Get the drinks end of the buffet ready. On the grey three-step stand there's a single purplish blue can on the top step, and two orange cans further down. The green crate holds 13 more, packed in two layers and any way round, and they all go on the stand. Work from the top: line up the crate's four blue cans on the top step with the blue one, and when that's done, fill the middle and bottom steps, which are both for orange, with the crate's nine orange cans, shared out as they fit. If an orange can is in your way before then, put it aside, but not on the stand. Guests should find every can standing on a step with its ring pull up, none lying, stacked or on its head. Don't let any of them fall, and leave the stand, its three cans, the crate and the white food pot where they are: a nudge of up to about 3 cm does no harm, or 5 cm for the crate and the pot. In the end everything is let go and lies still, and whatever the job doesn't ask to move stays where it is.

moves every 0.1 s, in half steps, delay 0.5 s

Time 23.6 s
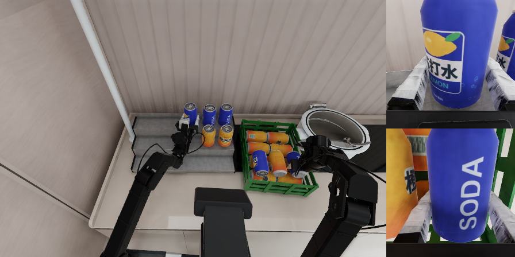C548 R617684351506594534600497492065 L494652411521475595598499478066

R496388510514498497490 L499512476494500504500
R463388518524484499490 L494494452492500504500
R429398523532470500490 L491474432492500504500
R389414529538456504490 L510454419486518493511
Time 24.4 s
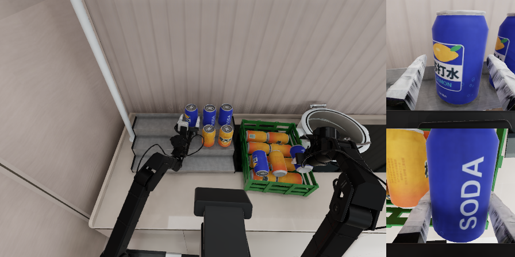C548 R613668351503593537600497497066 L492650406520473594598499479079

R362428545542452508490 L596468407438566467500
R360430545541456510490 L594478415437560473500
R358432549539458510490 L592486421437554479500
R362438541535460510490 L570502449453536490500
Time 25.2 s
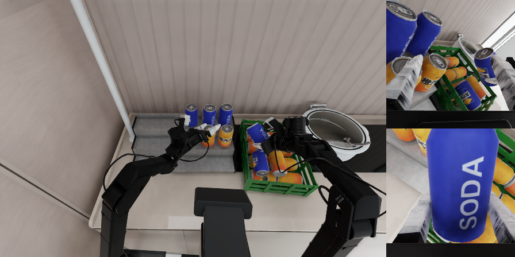C548 R563646367461565565582492556066 L518631374576499565549436441089

R486468505510498506490 L508542502490500506500
R496470500510500504490 L508540500490502506500
R498470500510500504490 L508540502490502506500
R496468500508500504490 L506532502492500506500
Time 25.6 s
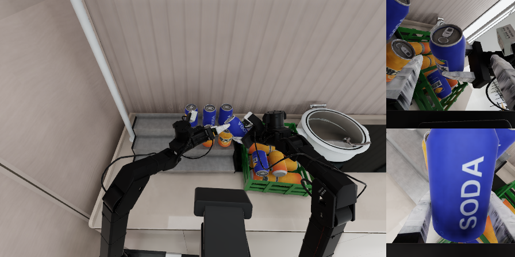C548 R543642372446555564570487570065 L525626368584502554537426444089

R496466500508500504490 L504522500496500504500
R498472498508500504490 L502508498
R500486498 L500502500
hold
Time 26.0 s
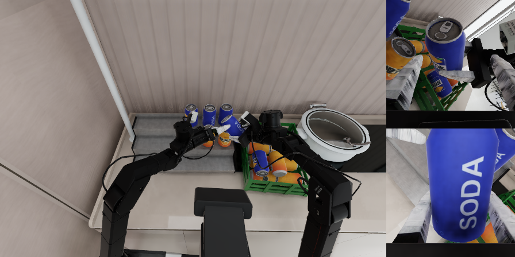C548 R539642373443553563568486572066 L526628368584503554538425445089

hold
hold
L510498506
L520496509498502500500
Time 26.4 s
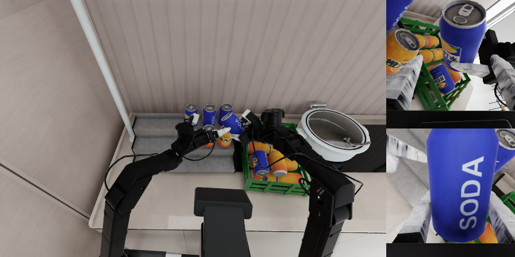C548 R539638373443549565568484572066 L527632368584507553539425447089

L539492514496504500500
L553490519494506502500
L561498525496506502500
L560510531
L547522526
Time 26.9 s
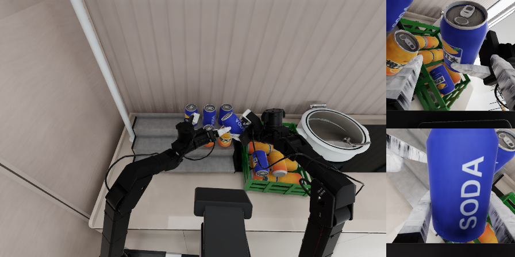C548 R539637373443549566568484572066 L528631369584506553539425447089

L535526520
L519520511496500502460
L508512506498500500460
L502506502500500500460
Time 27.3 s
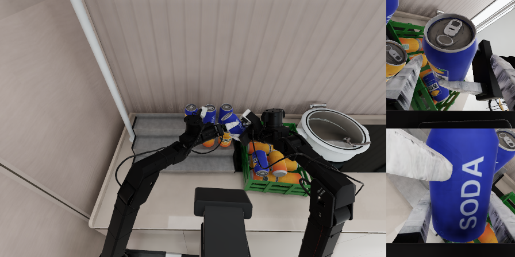C548 R539637373443549566568484572066 L535627372586507551538424447089

L502502498500500500460
L502500498500500500460
L502500498500500500460
hold
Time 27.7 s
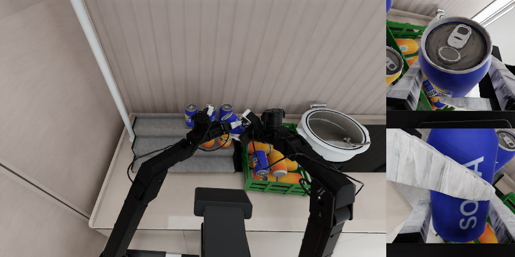C548 R539637373443549566568484572066 L541629375586508550538424447076

hold
R498508502498498500521 L498482494502500498490
R498516502498498500521 L496464492
R511510489496500498518 L494456490504500496490
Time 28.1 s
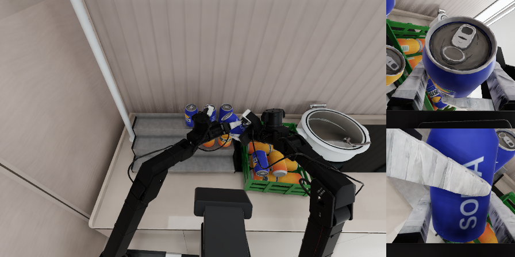C548 R539638373443549566568484571066 L541630376586509551539424448066

R529514471492502496500 L490428494511500489490
R546514458486510497500 L470432503516496491490
R558518453482518495500 L455446512516494497490
R572562456468542494488 L415458528520488507490
R582606460456564492488 L378460544525482513490
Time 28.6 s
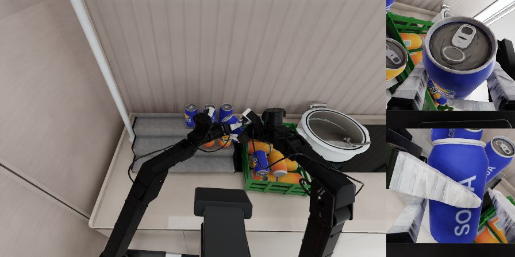C548 R538636374441546566568483572083 L541633375586513550541423451066

R588632456453572490493 L350456549527478517490
R588636450455574490500 L340448544531478519490
R586626448465574490500 L337446534533480524490
R581612446473570487500 L339452528533480528490
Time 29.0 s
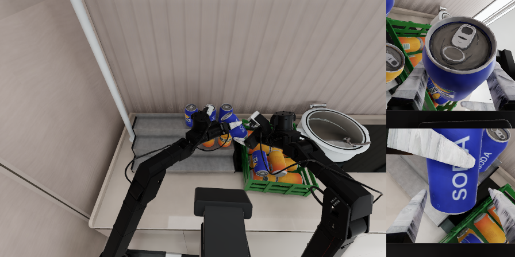C548 R546635366448550569574487566083 L538629375585512551542426447066

R556590457481546489500 L341456530534482534490
R535570470486526493500 L341462532536486540490
R519542483492514494500 L362476549534492542490
R511528487492506494500 L381490564530494545490
